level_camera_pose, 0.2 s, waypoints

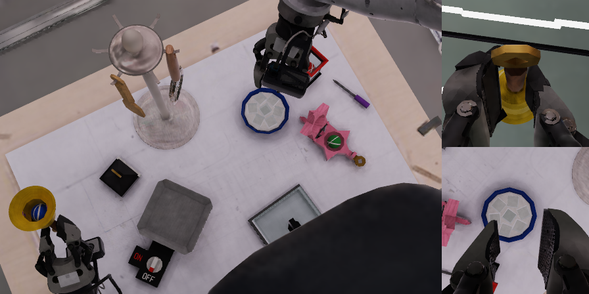R 89 904 312, -25 82 -51, -94 -7 33, 31. L -284 893 61, -26 -37 89, -96 -1 -28, 14. Camera 1134, 0 98 21, 100 0 0
R522726328475582449406493533031 L429723265474463589404499472014

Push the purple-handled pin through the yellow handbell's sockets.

R537740329499590456400495492030 L429723265474463589404500472000
